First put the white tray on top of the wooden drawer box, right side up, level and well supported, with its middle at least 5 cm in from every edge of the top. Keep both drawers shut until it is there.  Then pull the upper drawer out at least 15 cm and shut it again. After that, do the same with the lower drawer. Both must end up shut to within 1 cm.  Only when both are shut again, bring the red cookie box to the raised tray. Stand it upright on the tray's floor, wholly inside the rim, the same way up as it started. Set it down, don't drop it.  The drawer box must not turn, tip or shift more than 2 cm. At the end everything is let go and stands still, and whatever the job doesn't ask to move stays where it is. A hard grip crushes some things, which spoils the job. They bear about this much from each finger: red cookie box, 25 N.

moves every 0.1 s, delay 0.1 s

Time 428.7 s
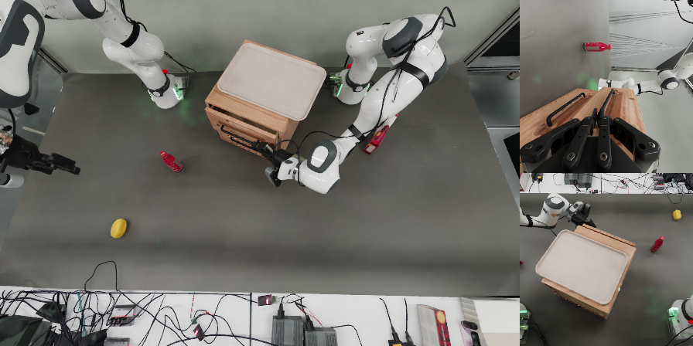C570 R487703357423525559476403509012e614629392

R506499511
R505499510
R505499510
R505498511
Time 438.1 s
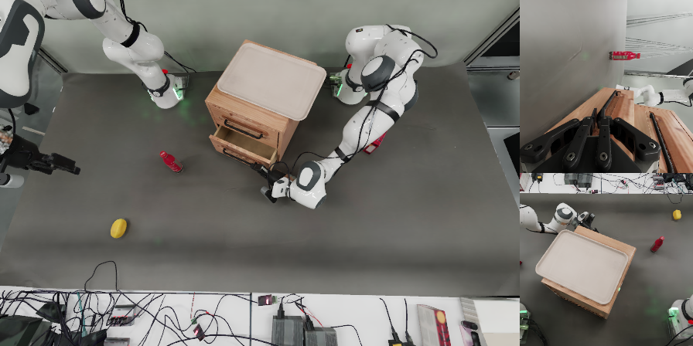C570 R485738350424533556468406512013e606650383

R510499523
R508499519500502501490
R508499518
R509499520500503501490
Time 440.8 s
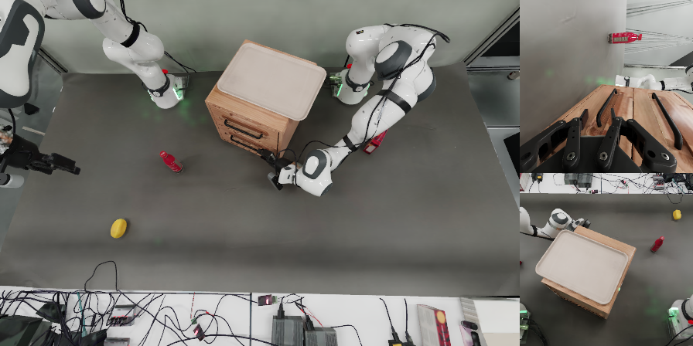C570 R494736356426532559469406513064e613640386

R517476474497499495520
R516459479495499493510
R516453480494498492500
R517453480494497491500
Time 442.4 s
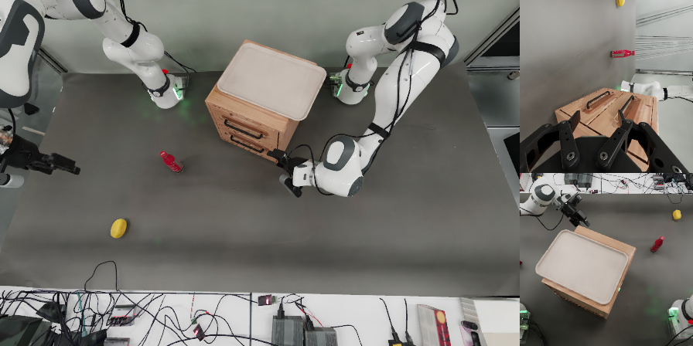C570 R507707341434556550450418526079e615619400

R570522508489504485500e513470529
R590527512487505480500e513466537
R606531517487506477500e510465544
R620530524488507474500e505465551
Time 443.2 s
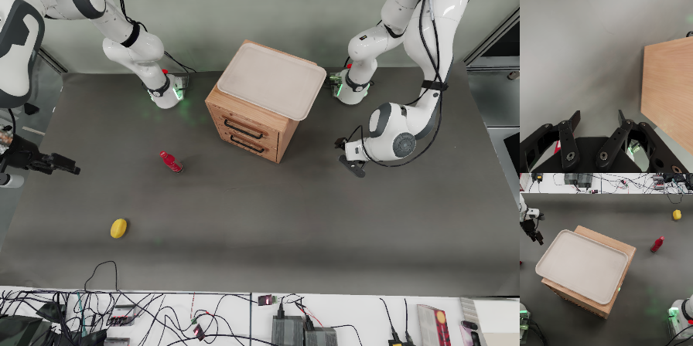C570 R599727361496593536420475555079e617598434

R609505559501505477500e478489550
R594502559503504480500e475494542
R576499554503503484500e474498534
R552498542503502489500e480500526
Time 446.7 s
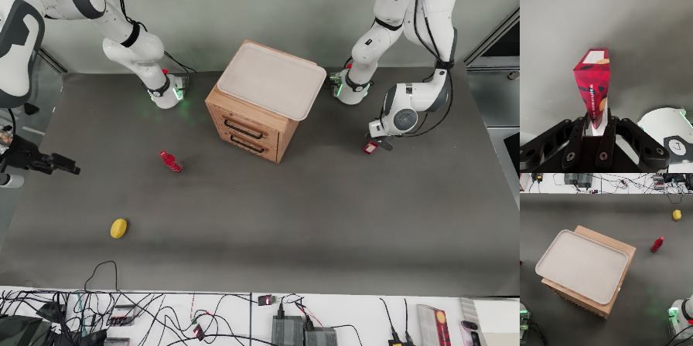C570 R644739392529587541419500559036e611594450

R499457501
R499444501
R498444502
R499446501
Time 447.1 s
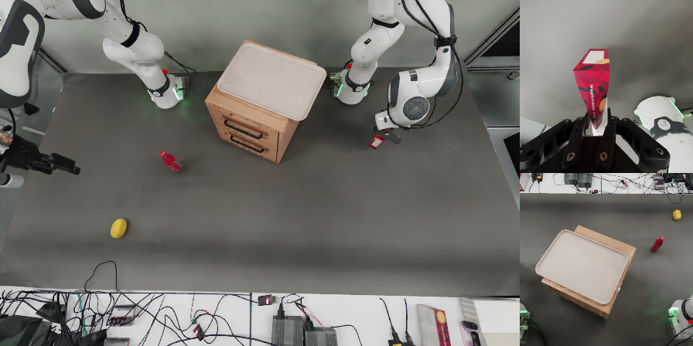C570 R643719392530586540419501559036e600595462

R499446501
R498446501
R498445501
R499446501
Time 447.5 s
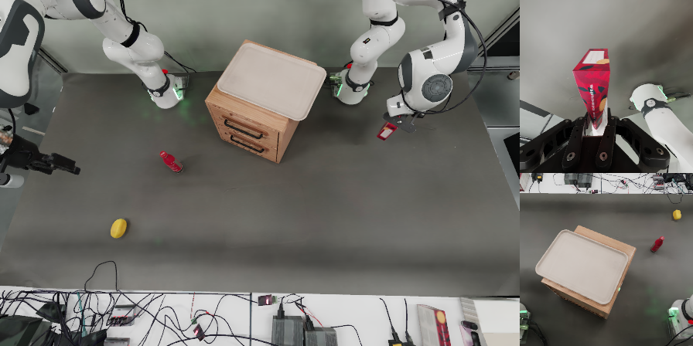C570 R643696392530586540419501559036e594598473

R499446501
R499446501
R500445501
R500444501
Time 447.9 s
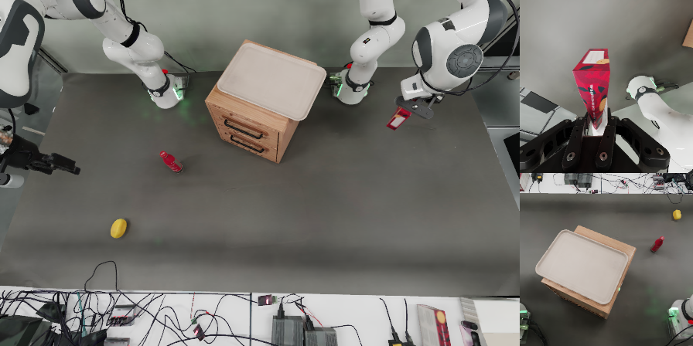C570 R643674392530587540419500559036e592599477

R501444500
R500445500
R500445500
R500457500
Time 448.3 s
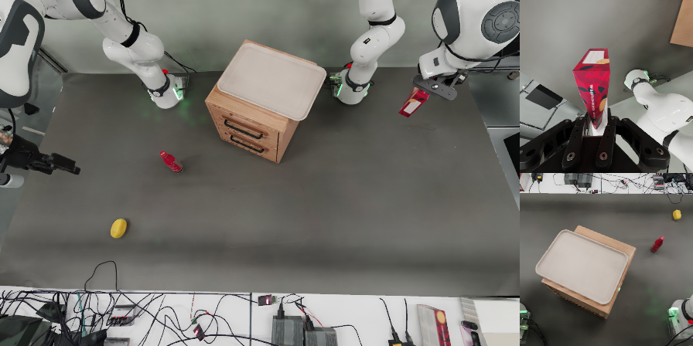C570 R643652392530587540419500559036e592599477

R501468500
R501487500
R501496500
hold
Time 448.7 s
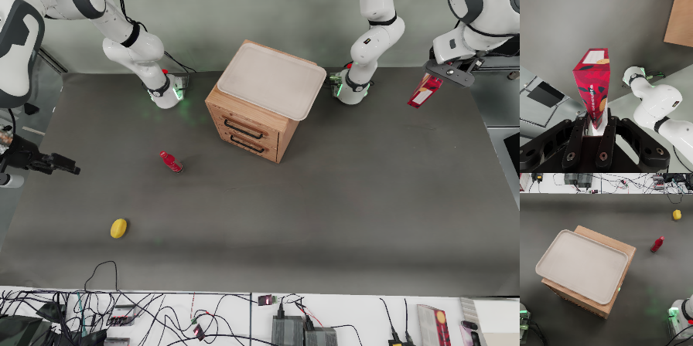C570 R643643392529587541419500559036e593598475

hold
hold
hold
R498499498500501500500e501500501
R490498492500505499500e505498500
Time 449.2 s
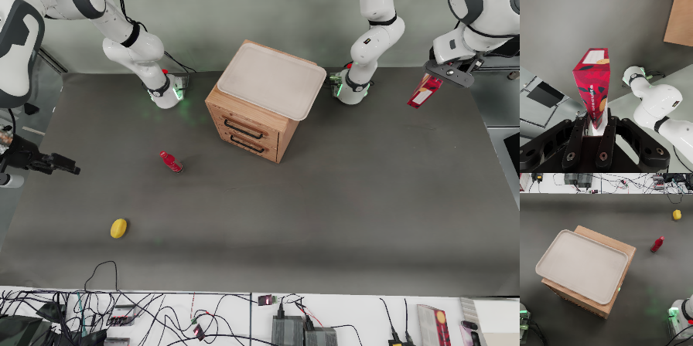C570 R643644392529587541419500559036e594598475

R479497483500509499500e510496498
R467496475501513498500e516494495
R456496471501515498500e519493489
R444496469502518497500e521492485
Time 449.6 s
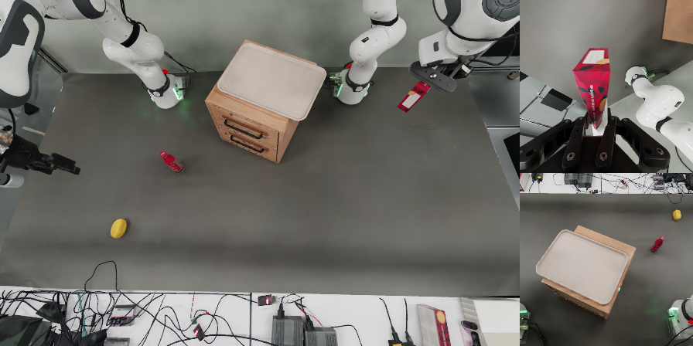C570 R631642382538586535432501573036e598596473

R431495471501521498500e520493482
R421495475501524498500e517494478
R412497482500525498500e513496475
R404498491500526498500e508497471
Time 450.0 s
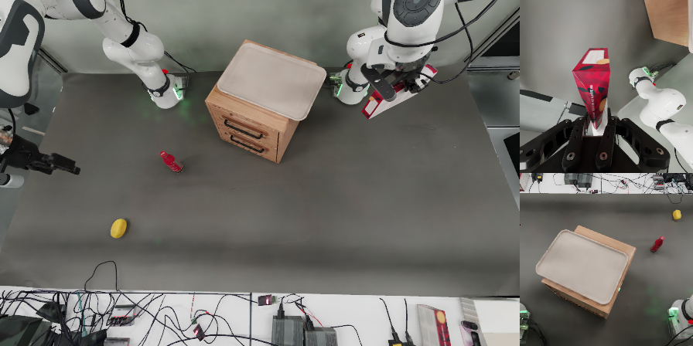C570 R593641371551584517467501594036e605594464

R398500502500526499500e501499469
R397500514500525500500e494501469
R398502526500524501500e488503472
R403503537500524501500e483505476
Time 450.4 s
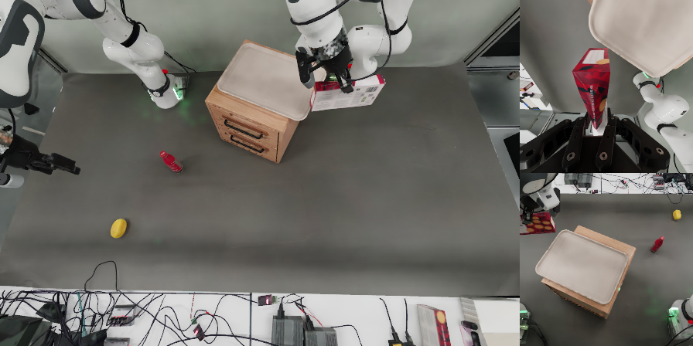C570 R555642377553585499500501600036e603594455

R412504545501522501500e479507480
R421505551501520501500e476508484
R433505551501517501500e476508488
R445504548501515501500e478508494
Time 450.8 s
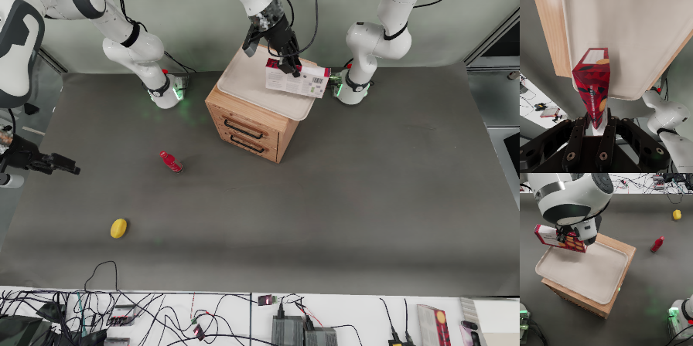C570 R521645397549586483531501595036e595597449

R459503542501512501500e481507497
R472502532501508501500e487505499
R485501518501504500500e492503499
R495500507e496502499
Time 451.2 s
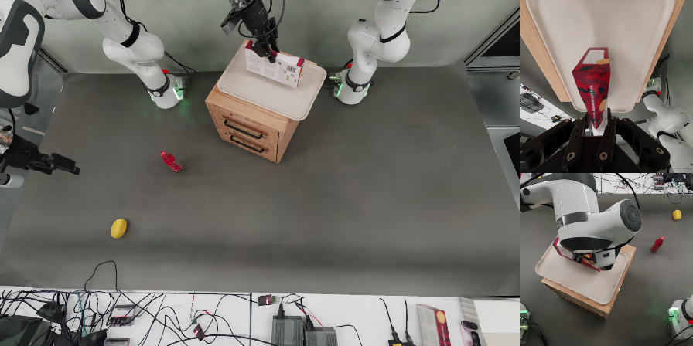C570 R508646411545587478544500590036e589599447

hold
hold
hold
hold
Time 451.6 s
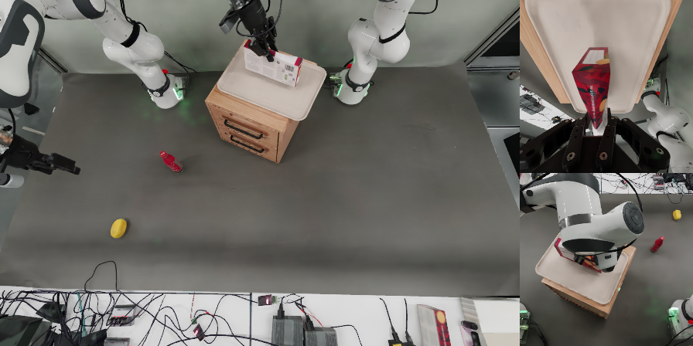C570 R508646411545586478544499590036e588600447

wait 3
R500504500
R499509500
R499513500
R499512500
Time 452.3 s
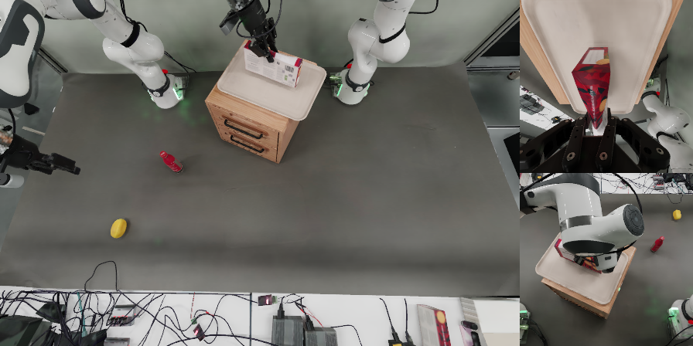C570 R508649411546586479544499590036e589599447

R500508500
R499507500
R499505500
R500506499
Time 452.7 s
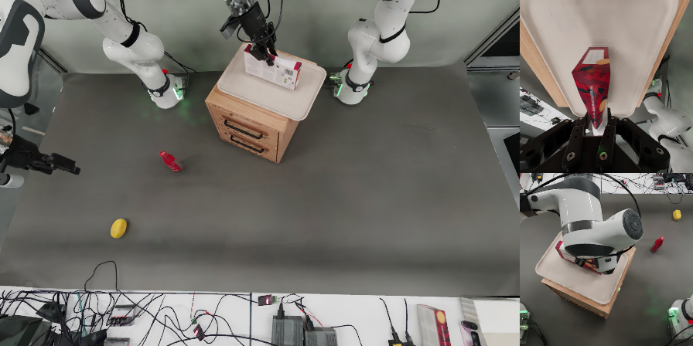C570 R507652411546586478544499590036e589599448

R500506500
R500506500
R499505500
R500502500
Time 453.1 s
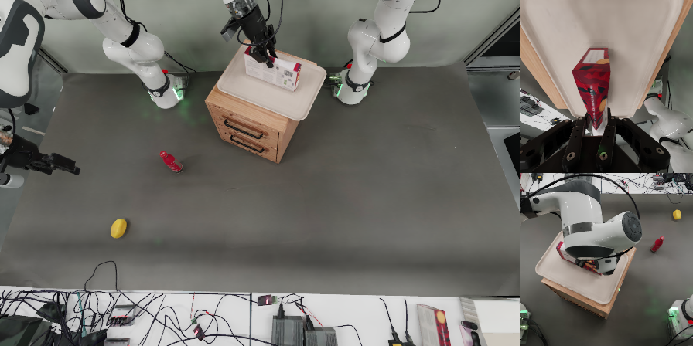C570 R507653411546586478544499590036e590599448

R500502500
hold
hold
R500501499500500501533
R500501499500500501533
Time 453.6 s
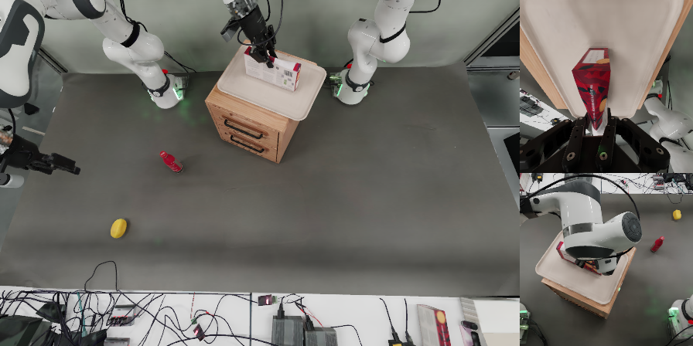C570 R507654411545587478544500590040e590599448

R500499500500500500530
R500497501500501500520
R499483500500501500511
R499470499
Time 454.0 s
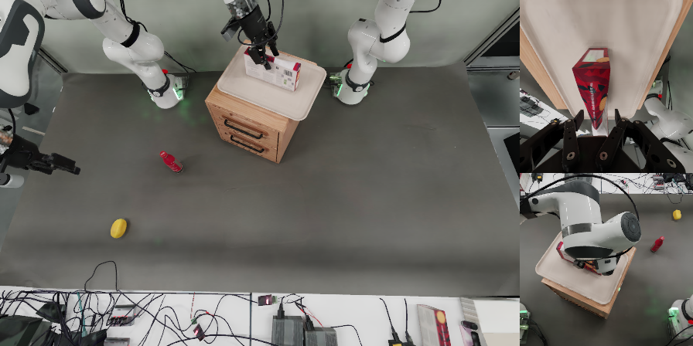C570 R507652411545587478544500590070e589599448

R500455499
R499452500
R499461500
R499472500
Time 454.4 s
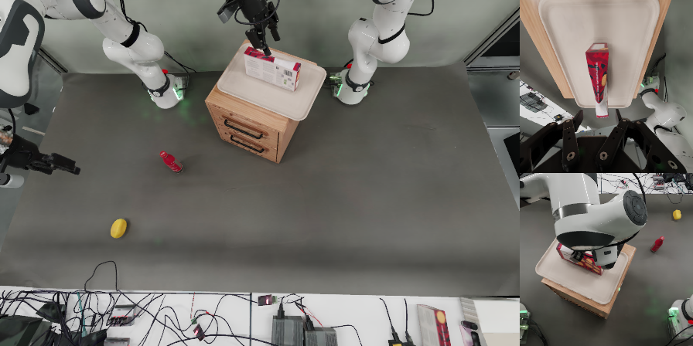C570 R508633411545587478544500590070e585601446

R499489499
R499496499
hold
hold
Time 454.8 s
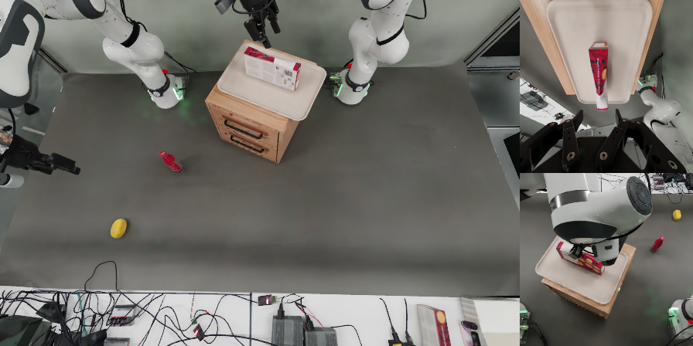C570 R507631411545587478544500590070e582603445

hold
hold
hold
hold
